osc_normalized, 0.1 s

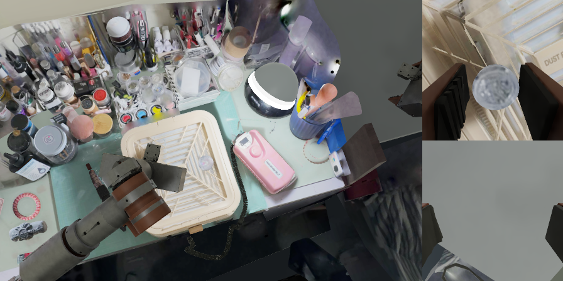R 461 -438 105, 30 2 -95, 63 -76 18, 72. L 453 133 95, 20 -11 -97, -50 -87 0, 34. Camera 218 88 1021, 27 -9 -96, -32 -95 0

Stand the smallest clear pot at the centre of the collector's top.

[0.000, 0.000, 0.000, 0.000, 0.000, 0.000, -1.00, 0.004, 0.001, 0.034, 0.000, 0.000, 0.000, 0.07]
